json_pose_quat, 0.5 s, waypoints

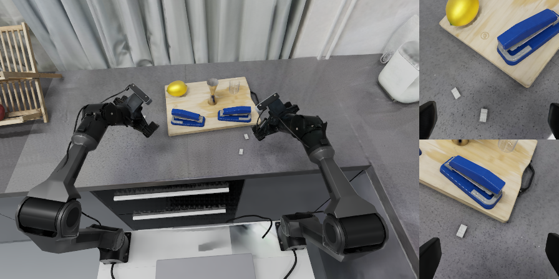R 320 -233 144, 68 19 -71, 48 -85 23, 100. L 358 177 149, 58 -28 -77, -68 -68 -27, 100. Camera -177 -13 781, 56 -3 -83, -7 -100 -1
{"right": {"position": [0.320, -0.233, 0.144], "rotation": [0.010, 0.882, 0.277, 0.382], "gripper": 0.100}, "left": {"position": [0.358, 0.177, 0.149], "rotation": [0.003, 0.851, -0.400, 0.341], "gripper": 0.100}}

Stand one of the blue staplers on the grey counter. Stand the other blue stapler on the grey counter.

{"right": {"position": [0.385, -0.208, 0.132], "rotation": [-0.033, 0.864, 0.412, 0.289]}, "left": {"position": [0.412, 0.105, 0.116], "rotation": [0.073, 0.801, -0.538, 0.251]}}
